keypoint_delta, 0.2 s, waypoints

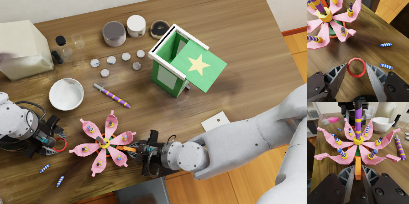R -45 836 77, -76 62 17, 22 0 98, 13. L -283 838 93, 32 93 -19, -51 -1 -86, 46. Camera 870, 4 96 28, 100 -4 0

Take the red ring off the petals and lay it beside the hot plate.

R501501499503501514497501489 L501511500522501538477501461
